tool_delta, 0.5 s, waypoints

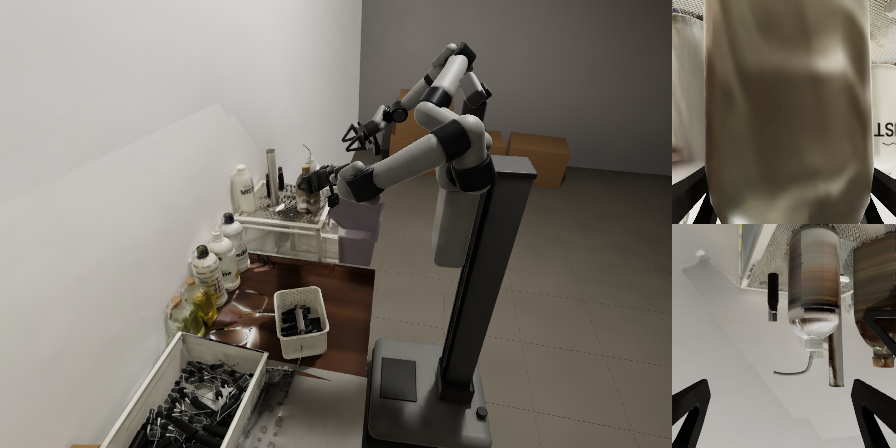R 42 638 1486, -84 53 -12, 15 1 -99, 89. L -106 712 1309, -69 49 53, -61 0 -79, 76. Camera 982, 0 56 83, 100 0 0

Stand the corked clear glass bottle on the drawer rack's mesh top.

R500500500500500500501 L501499501500500500514
